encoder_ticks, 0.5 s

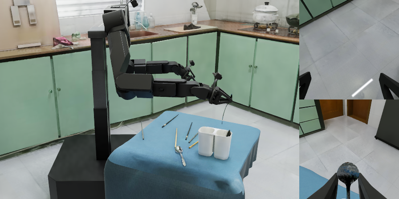R joints -15 43 2 -73 -41 6 18, 653 -508 300, 95 -7 -29, -7 -100 1, 28. L joints 6 -8 0 86 0 0 -36, 604 268 160, 82 9 -56, 0 -99 -15, 99. Torso joints 115. Base. Camera 263 -2027 856, 1 94 -34, 100 -2 0
1883,2533,2065,1215,1581,2116,2253,28,2111,1954,2045,3029,2044,2044,1636,99,115,0,0,2048

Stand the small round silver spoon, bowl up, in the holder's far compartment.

1876,2494,2063,1299,1612,2132,2165,25,2111,1954,2045,3029,2044,2044,1636,99,115,0,0,2048
